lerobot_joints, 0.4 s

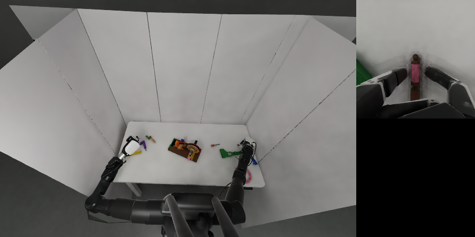R joints -35 -31 -20 52 -69 9 28, 570 -524 17, 14 22 -96, 85 -53 0, 24, tips -8 127 176, -6 173 177, -9 119 109, -35 125 113, -59 129 105. L joints -9 67 -23 -1 88 3 32, 497 380 228, 91 24 -33, 34 -90 29, 33, tips 8 122 181, 8 178 179, 12 121 112, 39 124 115, 64 129 106. Camera -107 55 1200, 64 -1 -77, 1 -100 1
{"right_j1.pos": -35.2, "right_j2.pos": -30.7, "right_j3.pos": -19.7, "right_j4.pos": 52.4, "right_j5.pos": -69.5, "right_j6.pos": 9.0, "right_j7.pos": 27.8, "right_grip.pos": 23, "right_thumb_x.pos": -7.9, "right_thumb_y.pos": 127.1, "right_thumb_z.pos": 176.3, "right_index_x.pos": -6.0, "right_index_y.pos": 173.0, "right_index_z.pos": 176.8, "right_middle_x.pos": -8.9, "right_middle_y.pos": 118.8, "right_middle_z.pos": 108.6, "right_ring_x.pos": -34.6, "right_ring_y.pos": 125.1, "right_ring_z.pos": 113.1, "right_little_x.pos": -58.7, "right_little_y.pos": 128.8, "right_little_z.pos": 105.4, "left_j1.pos": -8.7, "left_j2.pos": 66.7, "left_j3.pos": -23.4, "left_j4.pos": -0.9, "left_j5.pos": 88.1, "left_j6.pos": 2.9, "left_j7.pos": 31.9, "left_grip.pos": 32, "left_thumb_x.pos": 8.1, "left_thumb_y.pos": 121.6, "left_thumb_z.pos": 181.1, "left_index_x.pos": 8.1, "left_index_y.pos": 177.9, "left_index_z.pos": 179.1, "left_middle_x.pos": 11.8, "left_middle_y.pos": 121.4, "left_middle_z.pos": 112.0, "left_ring_x.pos": 38.9, "left_ring_y.pos": 124.4, "left_ring_z.pos": 115.2, "left_little_x.pos": 64.0, "left_little_y.pos": 129.1, "left_little_z.pos": 105.8}

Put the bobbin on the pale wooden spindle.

{"right_j1.pos": -35.7, "right_j2.pos": -30.8, "right_j3.pos": -19.8, "right_j4.pos": 55.6, "right_j5.pos": -69.2, "right_j6.pos": 7.9, "right_j7.pos": 25.6, "right_grip.pos": 28, "right_thumb_x.pos": -7.9, "right_thumb_y.pos": 127.1, "right_thumb_z.pos": 176.3, "right_index_x.pos": -5.9, "right_index_y.pos": 172.2, "right_index_z.pos": 176.6, "right_middle_x.pos": -8.9, "right_middle_y.pos": 118.8, "right_middle_z.pos": 108.4, "right_ring_x.pos": -34.5, "right_ring_y.pos": 125.1, "right_ring_z.pos": 112.9, "right_little_x.pos": -58.7, "right_little_y.pos": 128.8, "right_little_z.pos": 105.4, "left_j1.pos": -8.7, "left_j2.pos": 66.7, "left_j3.pos": -23.4, "left_j4.pos": -0.9, "left_j5.pos": 88.1, "left_j6.pos": 2.9, "left_j7.pos": 31.9, "left_grip.pos": 37, "left_thumb_x.pos": 8.0, "left_thumb_y.pos": 122.2, "left_thumb_z.pos": 180.9, "left_index_x.pos": 8.0, "left_index_y.pos": 177.0, "left_index_z.pos": 179.0, "left_middle_x.pos": 11.8, "left_middle_y.pos": 121.4, "left_middle_z.pos": 112.0, "left_ring_x.pos": 38.9, "left_ring_y.pos": 124.4, "left_ring_z.pos": 115.2, "left_little_x.pos": 64.0, "left_little_y.pos": 129.1, "left_little_z.pos": 105.8}
